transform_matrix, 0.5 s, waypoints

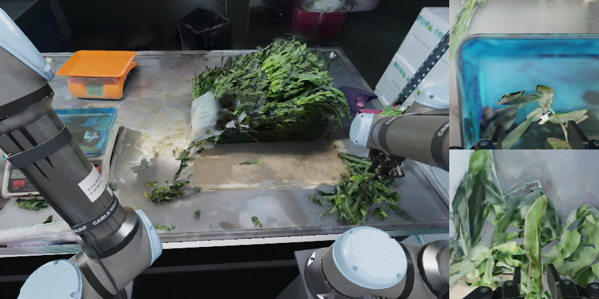R 274 -541 64, 0 0 -100, -100 -1 0, 31. L 569 567 119, 0 0 -100, -6 -100 0, 66. Camera -113 5 725, 63 -8 -77, -12 -99 1
right matrix: 0.011 -1.000 0.001 0.274 -1.000 -0.011 0.002 -0.541 -0.002 -0.001 -1.000 0.064; gripper: 0.031
left matrix: 0.998 -0.056 0.000 0.569 -0.056 -0.998 0.001 0.567 0.000 -0.001 -1.000 0.119; gripper: 0.066

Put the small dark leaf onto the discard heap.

right matrix: 0.010 -1.000 0.002 0.284 -1.000 -0.010 0.002 -0.489 -0.002 -0.002 -1.000 0.123
left matrix: 0.999 0.047 -0.004 0.600 0.047 -0.999 -0.002 0.580 -0.004 0.001 -1.000 0.198; gripper: 0.051
